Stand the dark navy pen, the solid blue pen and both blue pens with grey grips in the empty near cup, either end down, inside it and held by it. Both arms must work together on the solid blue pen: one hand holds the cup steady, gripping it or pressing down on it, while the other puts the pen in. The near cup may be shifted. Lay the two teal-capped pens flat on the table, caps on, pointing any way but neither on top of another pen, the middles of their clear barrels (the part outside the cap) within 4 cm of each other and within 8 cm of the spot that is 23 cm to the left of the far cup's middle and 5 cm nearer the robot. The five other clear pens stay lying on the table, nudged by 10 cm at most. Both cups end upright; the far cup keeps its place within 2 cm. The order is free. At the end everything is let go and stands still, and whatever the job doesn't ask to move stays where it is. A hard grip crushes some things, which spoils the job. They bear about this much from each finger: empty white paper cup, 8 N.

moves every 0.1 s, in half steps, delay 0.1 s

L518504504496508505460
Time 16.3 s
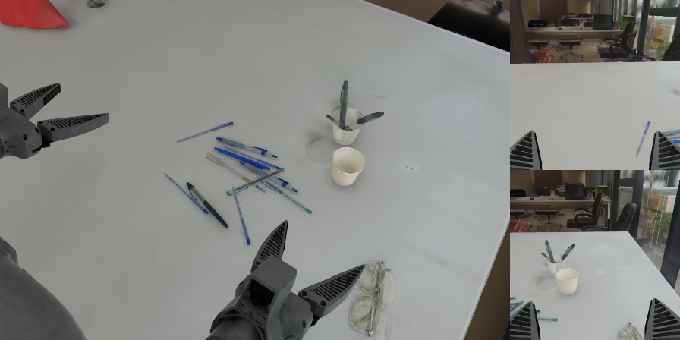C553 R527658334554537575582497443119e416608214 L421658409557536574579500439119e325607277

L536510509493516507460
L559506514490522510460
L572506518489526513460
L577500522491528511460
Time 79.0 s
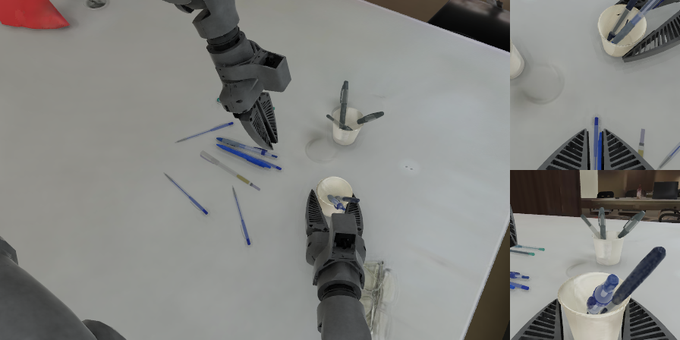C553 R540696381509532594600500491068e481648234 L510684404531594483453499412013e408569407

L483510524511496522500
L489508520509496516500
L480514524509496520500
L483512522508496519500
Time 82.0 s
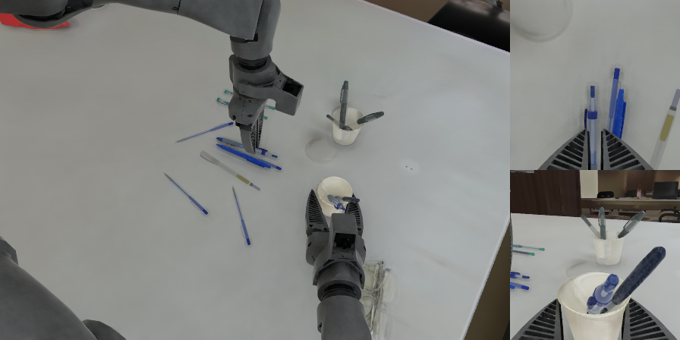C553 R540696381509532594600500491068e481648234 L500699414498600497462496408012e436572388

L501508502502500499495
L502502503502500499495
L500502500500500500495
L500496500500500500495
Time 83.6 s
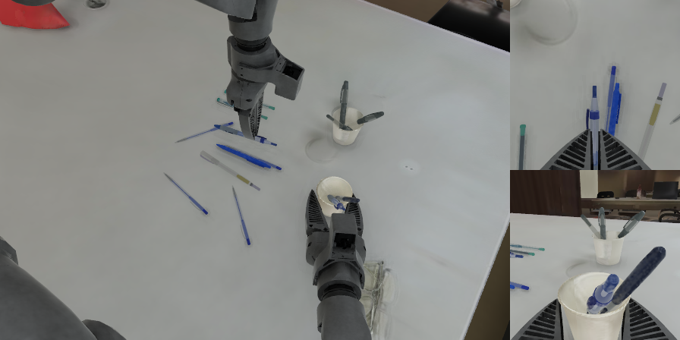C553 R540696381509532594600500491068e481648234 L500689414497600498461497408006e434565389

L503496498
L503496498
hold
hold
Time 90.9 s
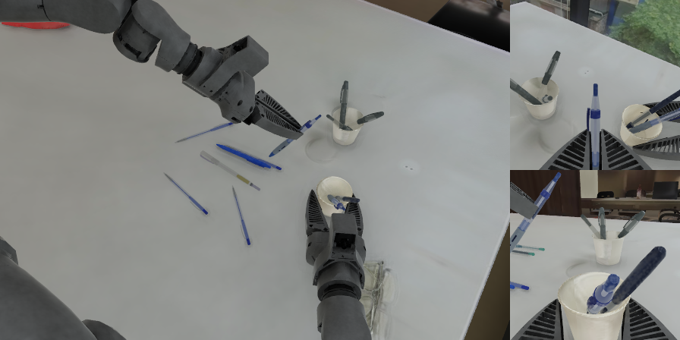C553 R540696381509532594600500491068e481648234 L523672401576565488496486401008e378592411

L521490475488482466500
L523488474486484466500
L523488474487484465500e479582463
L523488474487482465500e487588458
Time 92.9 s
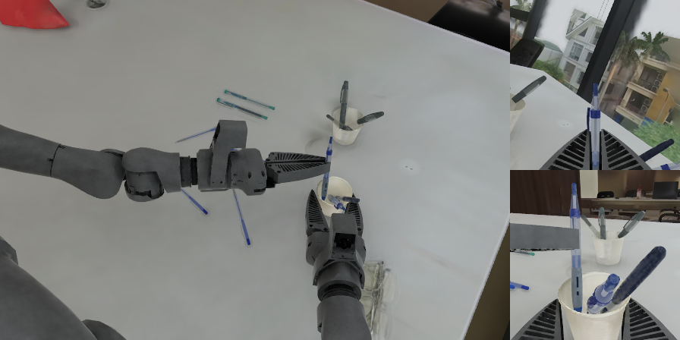C553 R540696381509532594600500491068e481648234 L537678386599508508511462408008e376636386

L499510491
L499504491
L499502491
L500502493
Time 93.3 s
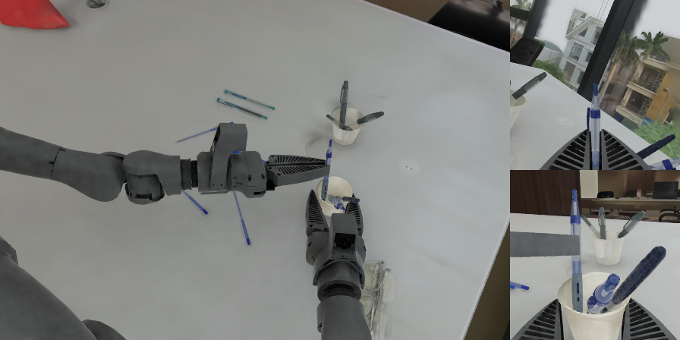C553 R540696381509532594600500491068e481648234 L537680385599508508511462408008e376637385

L500502493
L498502494
L498502497
hold
hold
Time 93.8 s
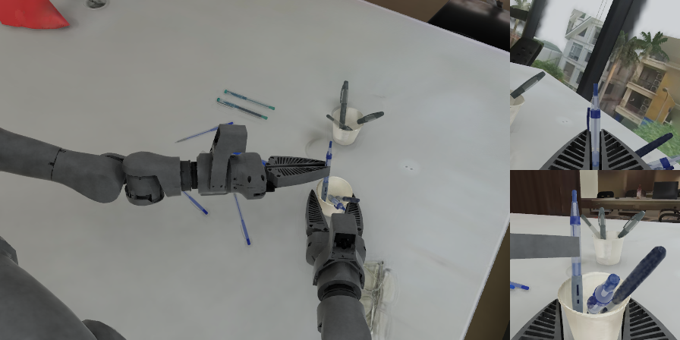C553 R540696381509532594600500491068e481648234 L537680384599508508510462408008e376637385

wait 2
L500500500500500500514
L500500500500500500514
L500500500500500500509
hold
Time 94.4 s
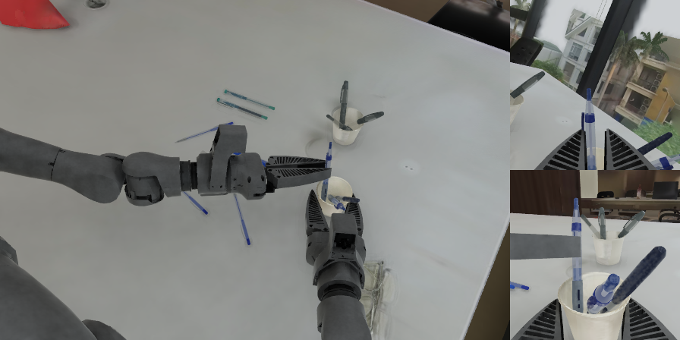C553 R540696381509532594600500491068e481648234 L537680384599508508510462408020e376637385

hold
hold
hold
L486490500500500500495
L470478499500500500495
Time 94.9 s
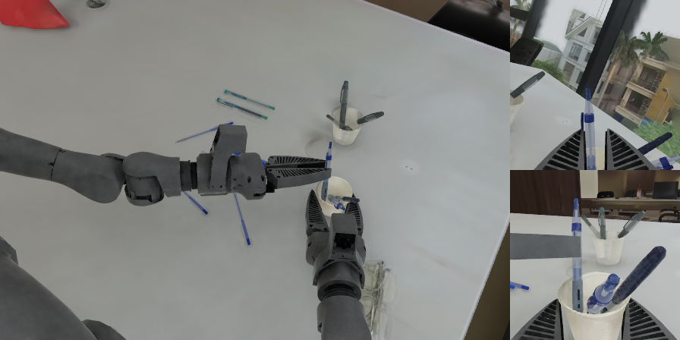C553 R540696381509532594600500491067e481648234 L536679384599508508510462408020e375636385

L456476507502502506500
L449480514505506514500
L451492527510512525500
L457502536515516531500
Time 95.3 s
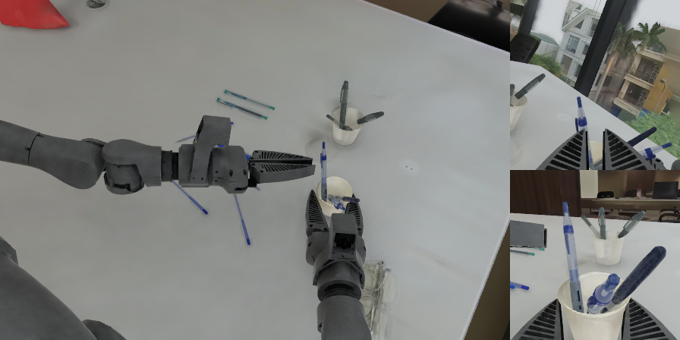C553 R540696381509532594600500491067e481648234 L527676384599514503508464407016e366630390

L460502541516516533500
L462500537516518533500
L462500537516518533500e484430533
L463498538516518533500e494436529
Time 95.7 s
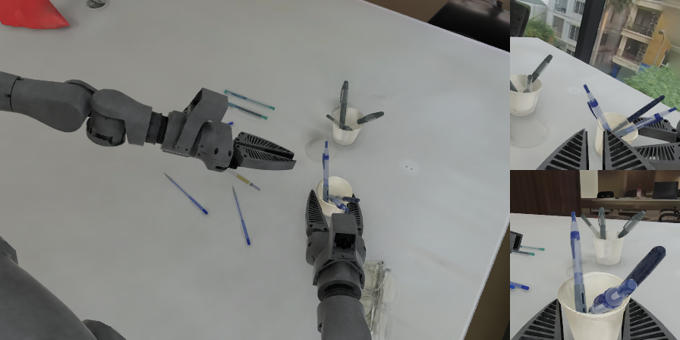C553 R540696381509532594600500491067e481648234 L519679390593537494504476403016e361614400

L461506528514520534500
L463500531515518531500
L465496534515518531500
L464500533515518531500
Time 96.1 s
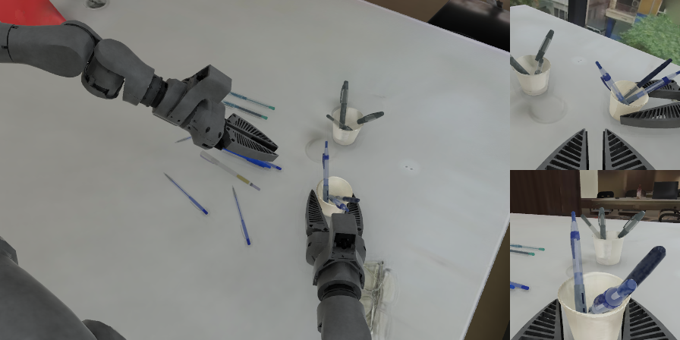C553 R540696381509532594600500491067e481648234 L511681395582557488496484401016e361604404

L464502533516518533500
L467502533516518533500
L468500535516518533500
L468500535516520533500
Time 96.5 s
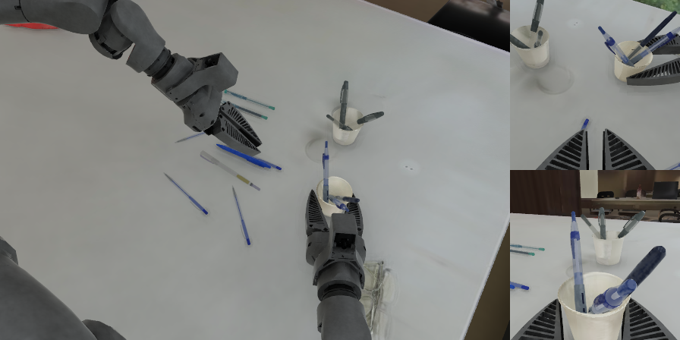C553 R540696381509532594600500491067e481648234 L501684401561578484484492402016e370593410

L468500535515520531500
L470498534516518530500e567446509
L470498534516518530500
L472498532515518531500
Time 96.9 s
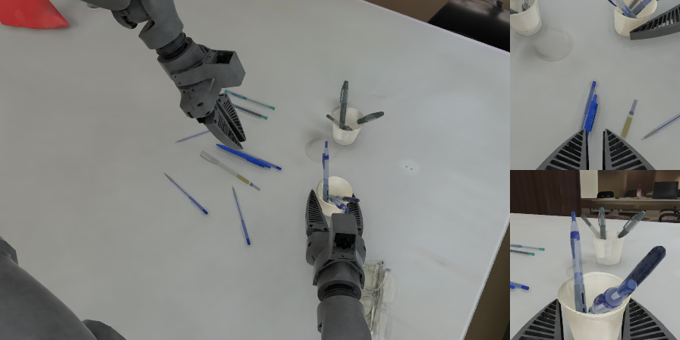C553 R540696381509532594600500491067e481648234 L494686406541590485473496404016e381584412

L473498534515518531500
L476496532516518530500
L491490521512510516500
L496492518509508513500
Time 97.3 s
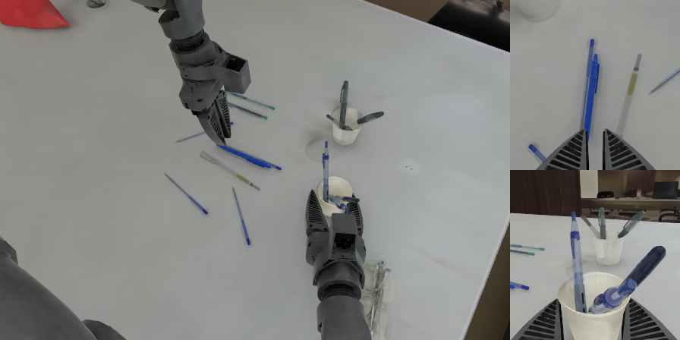C553 R540696381509532594600500491067e481648234 L486689412516598491461498408016e398572411

L481504518508510519500e552460480
L487500516509510516500e554458479
L500492514507508510500
L502498506503506508500
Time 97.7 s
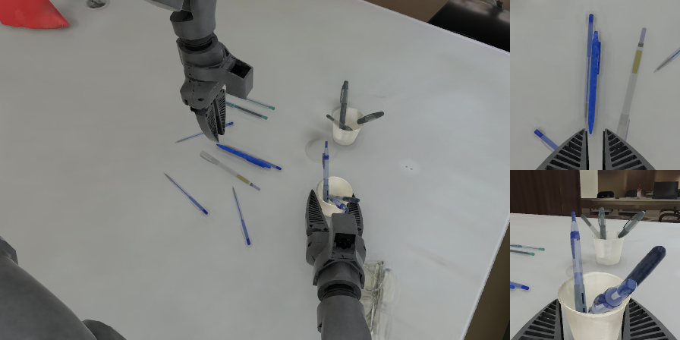C553 R540696381509532594600500491067e481648234 L481691416505600496456498410016e406567408

L502502506502504503500
L501504504502502503500
L499506506502502503500
L501506504502502503500
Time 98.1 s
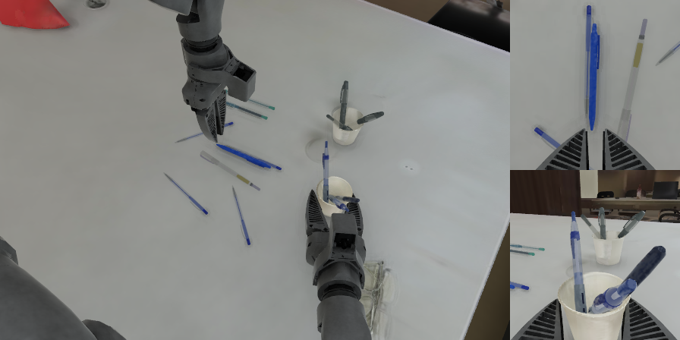C553 R540696381509532594600500491067e481648234 L481692417500600497454497411016e411566406

L500508503502502503500
L501504502e514488492
Le508486494
L510492503
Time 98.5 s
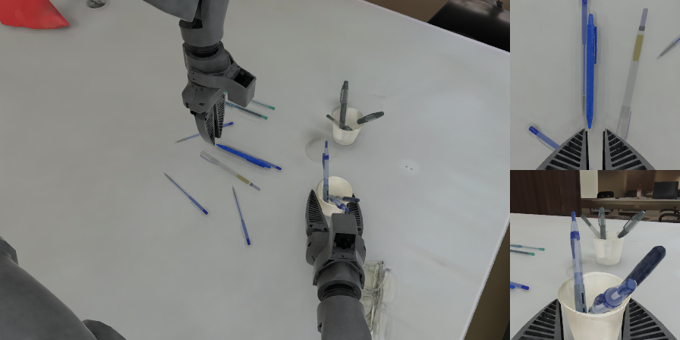C553 R540696381509532594600500491067e481648234 L479694417497600498453497412016e413566405

L506494501
L503496500
L503498500
hold
hold
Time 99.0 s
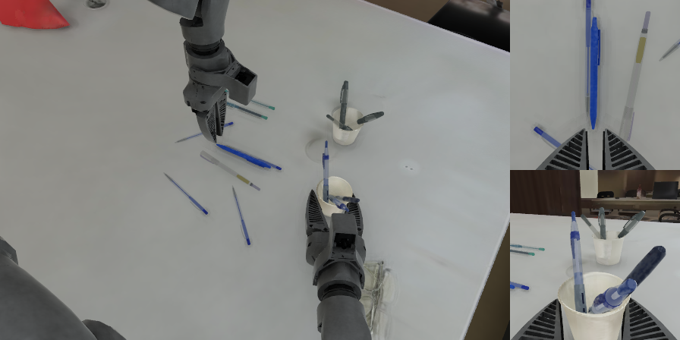C553 R540696381509532594600500491067e481648234 L480693418498600498453498412016e414565404

hold
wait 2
L500510500
L500520503500502500500
L498528501
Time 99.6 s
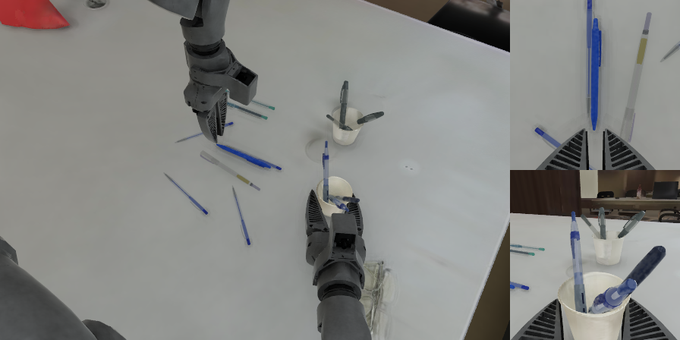C553 R540696381509532594600500491067e481648234 L481694417498600498452498412016e414565404

L497532502
L497528502
L497522502
L493514493
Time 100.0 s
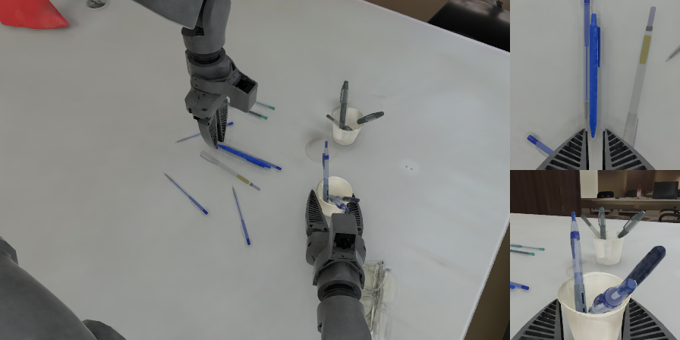C553 R540696381509532594600500491067e481648234 L481699417498600498452497412016e414568404

L488510484
L488506484
L493504493
L512502489
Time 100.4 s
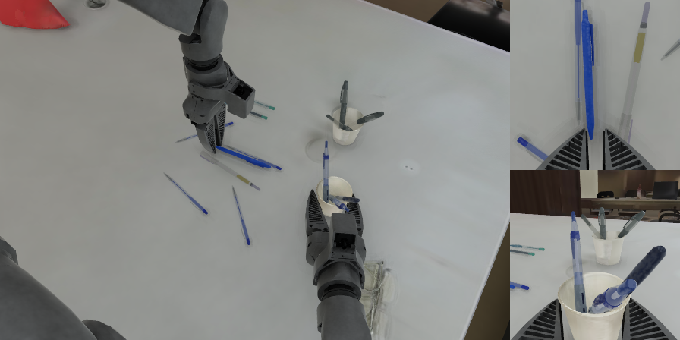C553 R540696381509532594600500491067e481648234 L479700416498600499452498412016e414569405

L531502481
L544504472
L549504465
L551504461e557502462
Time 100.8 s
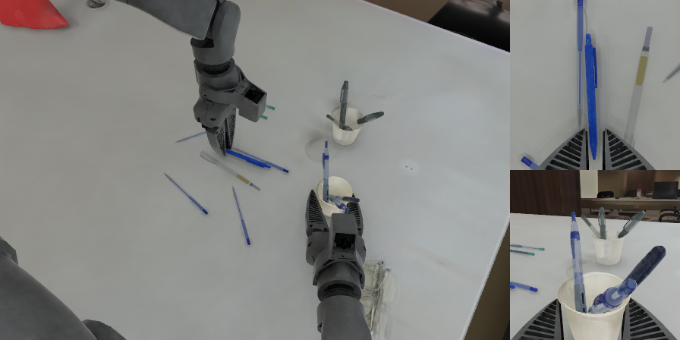C553 R540696381509532594600500491067e481648234 L486700413499600499452499412016e419570401

L554504462e556502458
L550500474
L542500473
L523502484500502500495
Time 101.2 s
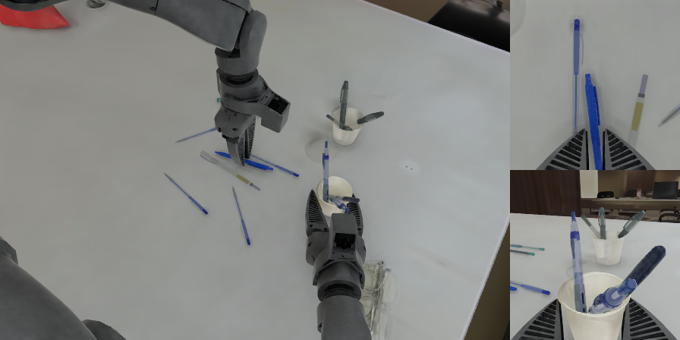C553 R540696381509532594600500491067e481648234 L496700406498600499452498412016e429570395

L508502494500502500495
L500502500500500500495
L500502500498500501495
L499502498498500501495
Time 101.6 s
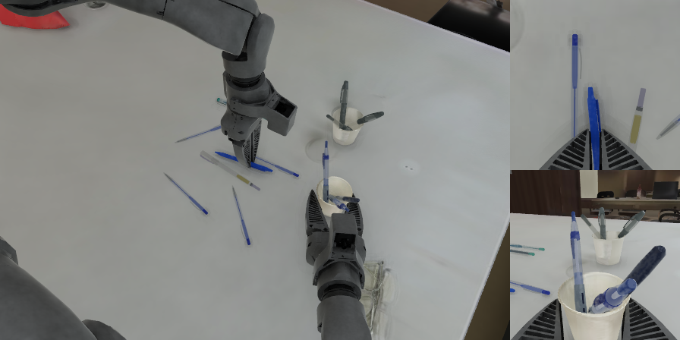C553 R540696381509532594600500491067e481648234 L498700405498600499452498412009e431571393

L498502501500500500495
L497502500500500500495
L498502501500500500495
L498490501500500500507
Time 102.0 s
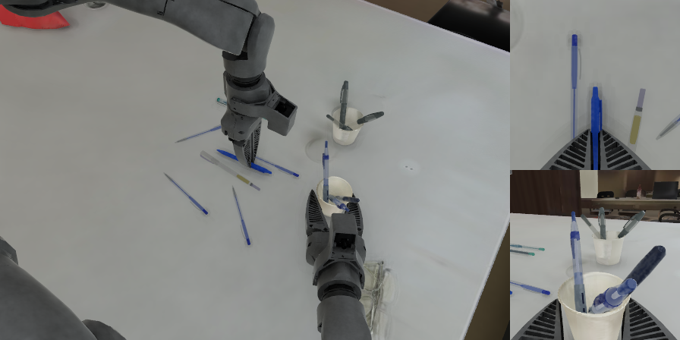C553 R540696381509532594600500491067e481648234 L498700405498600498452498412006e431571393

L500478500
L500450500
L502430499
L502450499
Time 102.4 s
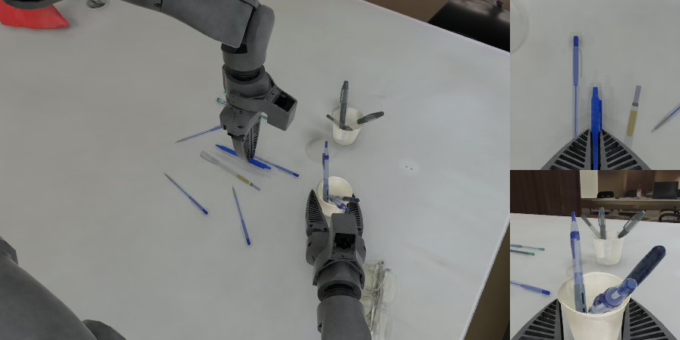C553 R540696381509532594600500491067e481648234 L498695405498600499451498413006e430568393

L502480499
L499496496
L499496496
L499496496
L499496496
L500498497
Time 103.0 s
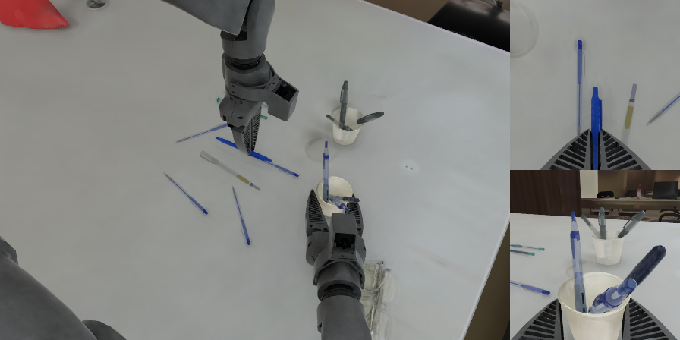C553 R540696381509532594600500491067e481648234 L498690405498600499452498413006e429565393

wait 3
L508492484497502492500
L516484471494506482500
L519482464493508473500
L519480454491508470500
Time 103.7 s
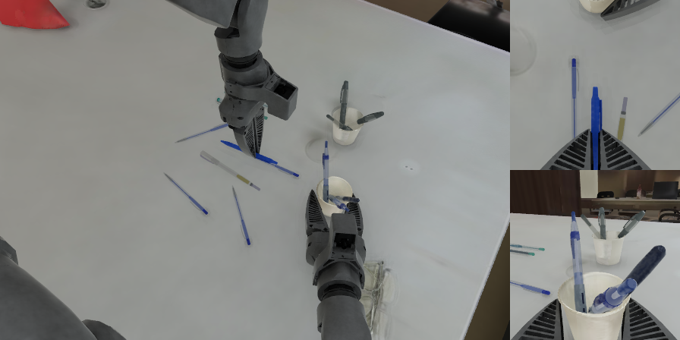C553 R540696381509532594600500491067e481648234 L501687400507600495449500414006e423564398

L521480451490508468500
L521480451488508466500
L524480451488508466500e418524533
L527480452488508466500e425526526
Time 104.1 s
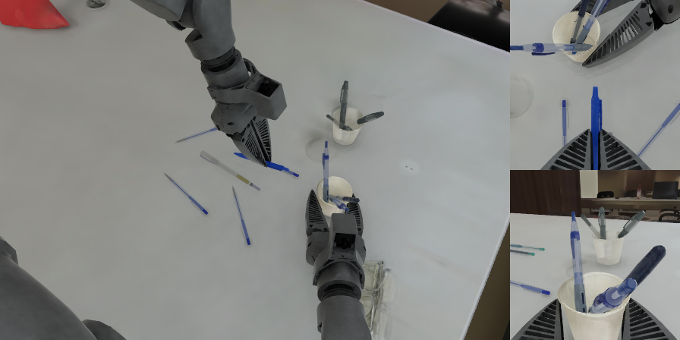C553 R540696381509532594600500491067e481648234 L506682391527596488445506417006e408567407

L535476456487508465500
L535478460487508465500
L540480467490508465500
L543480467490510465500
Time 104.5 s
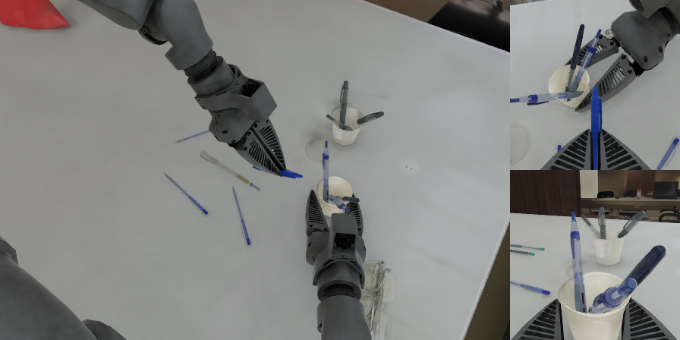C553 R540696381509532594600500491067e481648234 L514676381551583477441513420006e393574412

L548480471489510464500
L549480473487508465500
L554484479488508466500
L557484484490508465500e496570491
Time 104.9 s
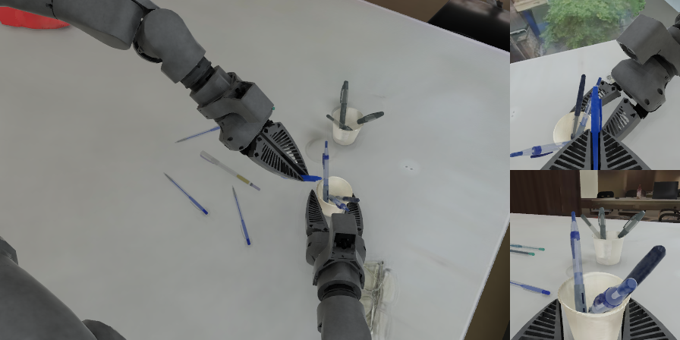C553 R540696381509532594600500491067e481648234 L523671375566568468440521423006e387582412

L558484481487508465500e504574488
L552494473487510468500
L554500479488510466500
L553504482488510466500
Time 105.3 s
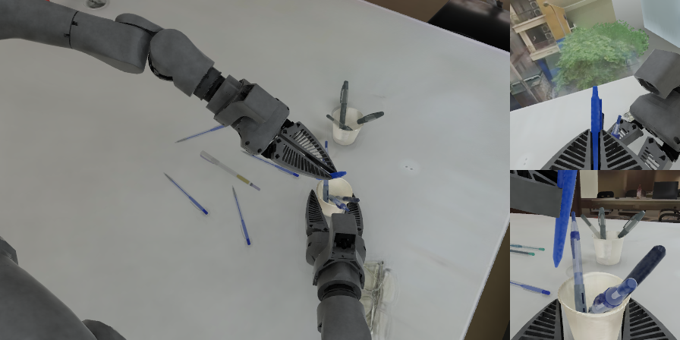C553 R540696381509532594600500491067e481648234 L537666372579544458443532425006e389595410

L528510485493506483500
L509528491497502495500
L503534500
L502540503499502498500
